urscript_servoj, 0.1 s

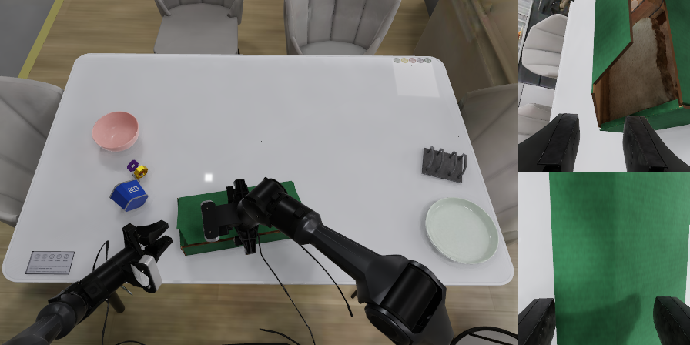R joints 48 105 -89 2 56 -55, 297 35 137, 19 28 -94, 96 15 24, 63. L joints 16 79 -12 67 -58 43, 275 199 127, 73 -59 -33, -45 -6 -89, 26. Camera -3 -5 896, 49 -1 -87, -1 -100 1
servoj([0.8379, 1.8388, -1.5490, 0.0343, 0.9861, -0.9528]) # right
rq_move(63) # right
servoj([0.2880, 1.3782, -0.2042, 1.1765, -1.0154, 0.7531]) # left
rq_move(174) # left

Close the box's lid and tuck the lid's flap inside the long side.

rq_move(65) # right
servoj([0.1402, 1.4536, -0.2822, 1.0458, -0.9278, 0.7386]) # left
rq_move(177) # left
